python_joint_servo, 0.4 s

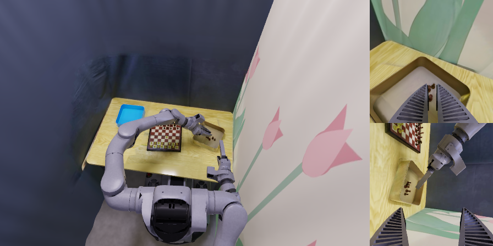R joints -152 16 14 -164 -81 21 25, 369 -254 213, 94 2 -34, 34 2 94, 119. L joints 6 16 101 -66 -75 25 -29, 556 -217 82, 6 -74 -67, -96 -23 17, 17. Camera -187 -29 1333, 55 -1 -83, 2 -100 3
right.servo_j([-2.654, 0.286, 0.252, -2.859, -1.419, 0.373, 0.439])
right.gripper.move(0.119)
left.servo_j([0.107, 0.276, 1.760, -1.155, -1.306, 0.443, -0.499])
left.gripper.move(0.017)

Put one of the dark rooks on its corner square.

left.servo_j([0.163, 0.105, 1.768, -0.902, -1.268, 0.395, -0.570])
left.gripper.move(0.019)
